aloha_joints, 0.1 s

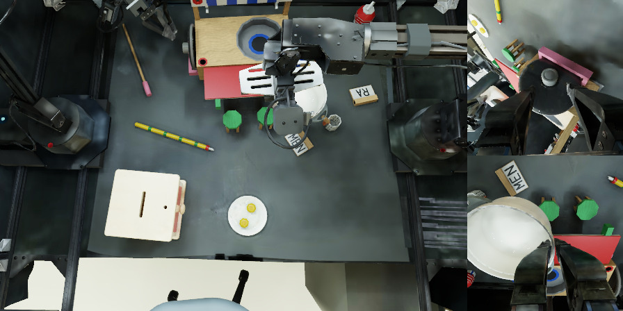R joints -5 12 -8 0 85 -100, 34 -50 200, 1 -1 -100, -12 99 -1, 4. L joints 67 14 20 135 -81 70, 235 196 127, -52 -54 -66, 77 5 -64, 39. Camera -239 26 818, 22 1 -97, 2 -100 -1
[1.165, 0.253, 0.341, 2.353, -1.422, 1.218, 0.65, -0.079, 0.213, -0.134, -0.001, 1.492, -1.751, 0.06]

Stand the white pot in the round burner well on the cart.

[1.165, 0.253, 0.341, 2.353, -1.422, 1.218, 0.66, -0.169, 0.278, -0.317, 0.000, 1.601, -1.970, 0.00]
